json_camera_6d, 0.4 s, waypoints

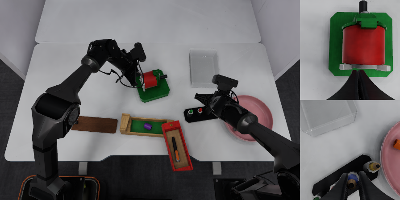R 252 5 808, 18 -7 98, 93 33 -15, 12. L -53 -108 863, 40 26 88, 31 86 -40, 0. Camera 876, 0 -41 -91
{"right": {"position": [0.252, 0.005, 0.808], "rotation": [0.316, -0.940, -0.127, 0.931, 0.333, -0.149], "gripper": 0.012}, "left": {"position": [-0.053, -0.108, 0.863], "rotation": [0.861, -0.430, -0.270, 0.307, 0.864, -0.398], "gripper": 0.000}}

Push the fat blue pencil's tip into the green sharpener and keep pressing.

{"right": {"position": [0.250, -0.016, 0.760], "rotation": [0.313, -0.941, -0.129, 0.933, 0.330, -0.145], "gripper": 0.000}, "left": {"position": [-0.065, -0.100, 0.851], "rotation": [0.858, -0.435, -0.272, 0.312, 0.863, -0.397], "gripper": 0.000}}
